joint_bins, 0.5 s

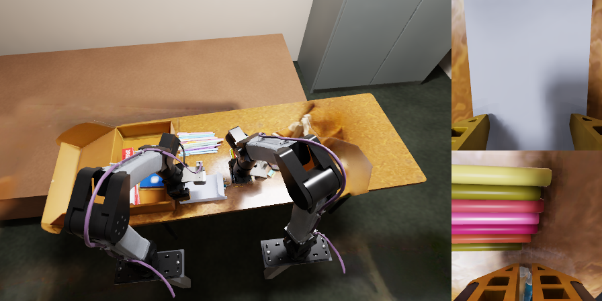R joints 25 100 54 -39 -13 111, 257 -69 24, -1 24 -97, -100 -8 -1, 5. L joints -16 93 49 -41 18 73, 246 104 41, -1 -32 -95, -100 1 0, 60. Camera -128 -14 854, 53 -3 -85, -10 -99 -2

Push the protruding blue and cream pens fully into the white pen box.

137 132 130 137 120 143 15 128 128 128 128 128 128 166
